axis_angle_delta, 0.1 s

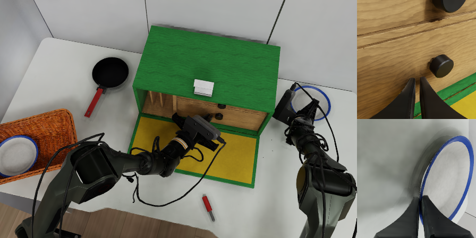R 544 -368 24, 63 -26 -73, 68 -28 68, 3. L 442 -55 100, 84 -45 -28, -48 -88 -1, 5. Camera 12 -48 990, 42 8 -91, 20 -98 0

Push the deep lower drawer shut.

right position: 0.0 0.0 0.0; rotation: -0.08 -1.00 -0.01 0.1; gripper: 0.0
left position: 0.8 0.5 0.7; rotation: -0.60 -0.57 0.56 1.7; gripper: 0.4
